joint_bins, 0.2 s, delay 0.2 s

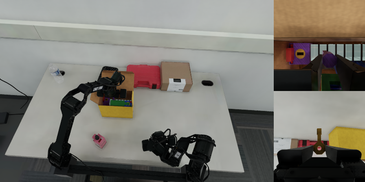R joints 67 103 9 44 37 37, 195 -139 160, 76 24 -61, -28 96 3, 26. L joints -25 133 90 -33 -9 -26, 448 157 154, 29 3 -96, 5 -100 -1, 18. Camera -138 -41 1136, 55 3 -84, 9 -100 2

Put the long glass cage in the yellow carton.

128 128 128 128 128 128 0 128 128 128 129 128 128 0
